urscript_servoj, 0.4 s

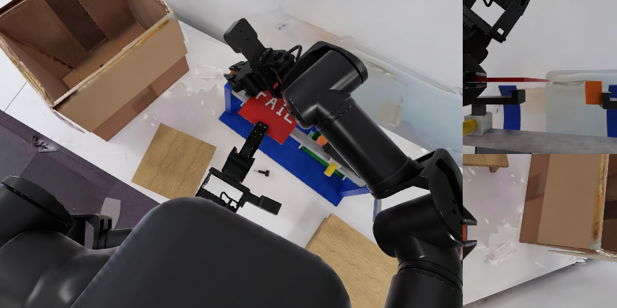R joints -62 -8 77 -81 -46 50 21, 461 180 277, 9 64 -76, 99 -15 -1, 16. L joints 18 18 -55 -112 -92 55 3, 368 53 289, 100 -4 0, 0 1 -100, 5. Camera 159 20 966, 17 9 -98, 47 -88 0
servoj([-1.0864, -0.1461, 1.3499, -1.4068, -0.8074, 0.8707, 0.3724]) # right
rq_move(217) # right
servoj([0.3165, 0.3128, -0.9534, -1.9500, -1.6079, 0.9532, 0.0593]) # left
rq_move(244) # left

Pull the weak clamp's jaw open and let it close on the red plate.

servoj([-1.0892, -0.1145, 1.3550, -1.3693, -0.7995, 0.8665, 0.3742]) # right
rq_move(235) # right
rq_move(255) # left
